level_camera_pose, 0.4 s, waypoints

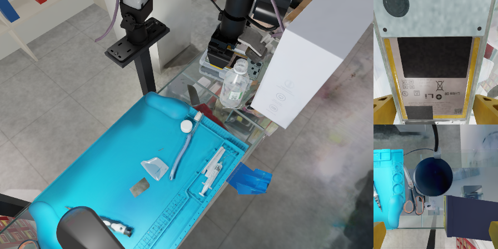R -373 247 -100, 38 86 -33, -66 0 -75, 94. L 110 493 463, -4 100 -1, -46 -3 -89, 69. Camera 560, 1 89 45, 100 -1 0
R407562225538586467434500425094 L527623366496600499454497411069

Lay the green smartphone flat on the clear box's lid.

L527623368496600500456499410062
